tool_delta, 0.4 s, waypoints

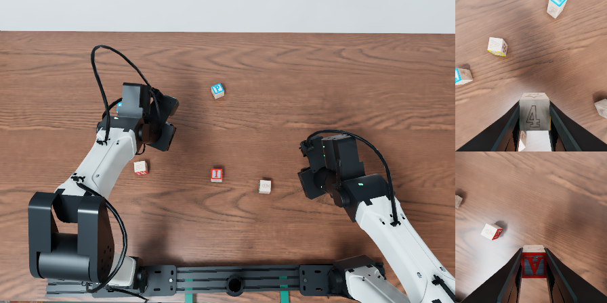R 204 785 228, -17 90 41, 92 -1 40, 30. L -171 794 344, 17 91 38, 91 0 -41, 31. Camera 892, 0 94 34, 100 0 0

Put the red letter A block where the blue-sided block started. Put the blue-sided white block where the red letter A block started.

R480663499487496534470 L430366473517498462469
